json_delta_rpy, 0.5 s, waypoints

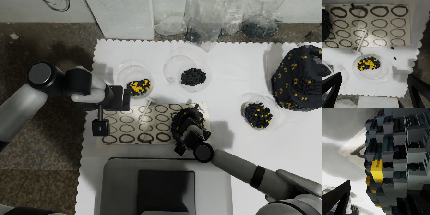R 323 -126 68, 22 -34 -91, 61 78 -14, 68. L 356 185 322, -1 -1 -100, -3 100 -1, 89. Camera 198 9 939, 25 3 -97, 4 -100 -2

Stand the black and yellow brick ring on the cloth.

{"right": {"position": {"x": -0.5, "y": -0.2, "z": -13.4}, "rotation": {"roll": 0.1, "pitch": 0.0, "yaw": -0.1}, "grip": 0.14}, "left": {"position": {"x": -1.0, "y": 0.0, "z": -2.0}}}
